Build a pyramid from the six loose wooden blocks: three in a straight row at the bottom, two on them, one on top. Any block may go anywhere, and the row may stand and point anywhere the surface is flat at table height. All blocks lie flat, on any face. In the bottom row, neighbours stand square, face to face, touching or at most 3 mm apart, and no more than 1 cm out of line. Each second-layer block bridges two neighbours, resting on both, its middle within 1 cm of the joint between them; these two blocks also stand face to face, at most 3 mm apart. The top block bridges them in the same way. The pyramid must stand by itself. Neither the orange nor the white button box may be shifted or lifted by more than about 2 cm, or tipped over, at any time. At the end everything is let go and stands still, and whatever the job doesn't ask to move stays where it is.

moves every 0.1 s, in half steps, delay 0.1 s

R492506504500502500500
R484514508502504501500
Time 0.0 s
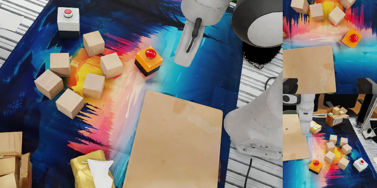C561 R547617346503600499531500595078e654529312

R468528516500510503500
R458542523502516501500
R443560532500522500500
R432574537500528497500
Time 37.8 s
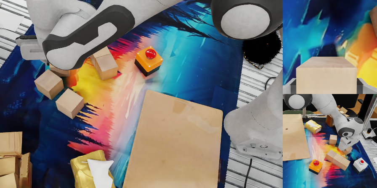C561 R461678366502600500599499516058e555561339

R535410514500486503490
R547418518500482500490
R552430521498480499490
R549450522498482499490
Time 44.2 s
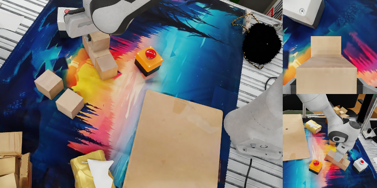C561 R491663386501600498588500547058e574542345

R492502504
R493500502
R496500502
R497500500
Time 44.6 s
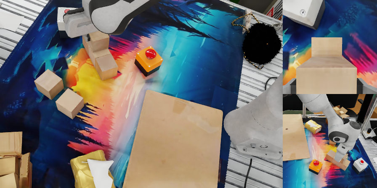C561 R490664386501600498588500547058e574542345

R497500500
R496500499
R496500499
R496500499
R496500499
R496500499
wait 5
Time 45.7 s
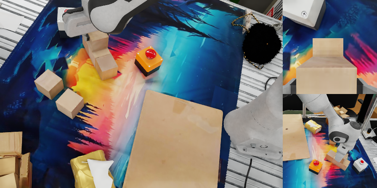C561 R490664386501600498589500546058e574542345

hold
R503502500500498497521
R503502500500498497521
R503502500500498497520
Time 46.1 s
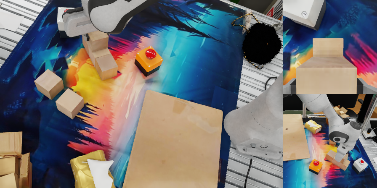C561 R490664386501600498588501547066e574542346

hold
hold
hold
hold
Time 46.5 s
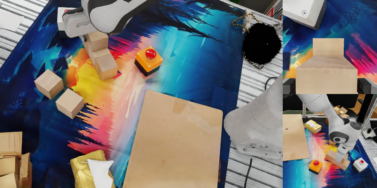C561 R490664386501600498588500547076e574543346

hold
R504484498
R507470498
R505452496
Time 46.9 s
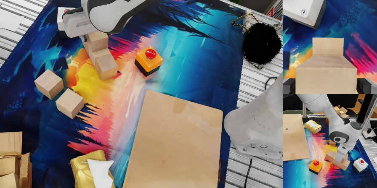C561 R490664386502600497588500547076e574542346

R508434493503498502500
R494428478503494502500
R480430463503488502500
R462448444504482501500
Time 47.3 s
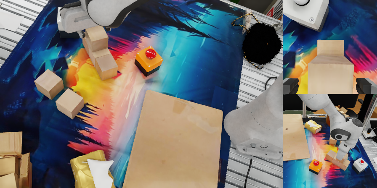C561 R488657385501600497587501549076e575541344

R449464434504478501500
R453480442506480499500
R451492446506478499500
R446502449507476500500
